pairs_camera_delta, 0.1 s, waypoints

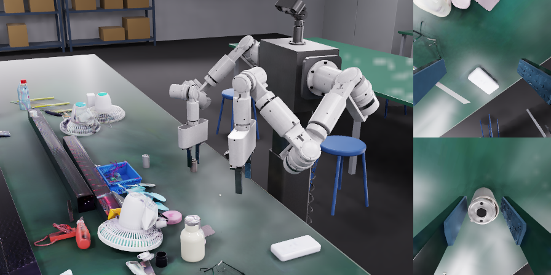R -57 110 2144, 0 94 35, 64 -27 72, 43. L 115 138 1519, 5 92 39, 34 -38 86, 94. Camera 880, 0 -94 -34

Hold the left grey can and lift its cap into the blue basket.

R: position x=+0 y=+0 z=+1 rotation rx=+0.1 ry=-0.2 rz=-0.2 grip=-2 | L: position x=+0 y=+0 z=+0 rotation rx=+0.0 ry=+0.0 rz=-0.1
